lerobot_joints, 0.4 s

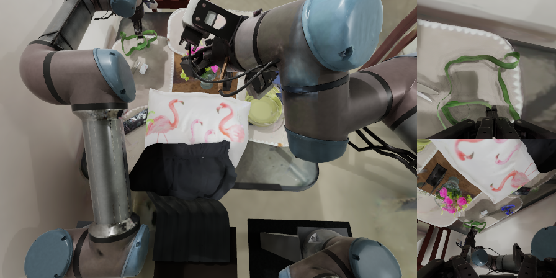R joints 113 -103 113 -147 -73 -14, 418 39 416, 54 54 -65, -71 71 0, 64. L joints -85 -150 -41 -75 98 86, 879 343 57, 7 13 -99, 98 17 9, 2. Camera 74 5 760, 39 1 -92, 3 -100 0
{"right_j1.pos": 113.4, "right_j2.pos": -103.2, "right_j3.pos": 113.0, "right_j4.pos": -147.0, "right_j5.pos": -73.4, "right_j6.pos": -13.7, "right_grip.pos": 73, "left_j1.pos": -85.3, "left_j2.pos": -149.7, "left_j3.pos": -40.8, "left_j4.pos": -74.6, "left_j5.pos": 97.8, "left_j6.pos": 85.8, "left_grip.pos": 2}

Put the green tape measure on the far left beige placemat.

{"right_j1.pos": 113.4, "right_j2.pos": -103.2, "right_j3.pos": 113.0, "right_j4.pos": -147.0, "right_j5.pos": -73.4, "right_j6.pos": -13.7, "right_grip.pos": 73, "left_j1.pos": -85.3, "left_j2.pos": -150.1, "left_j3.pos": -41.9, "left_j4.pos": -73.0, "left_j5.pos": 97.8, "left_j6.pos": 85.8, "left_grip.pos": 0}
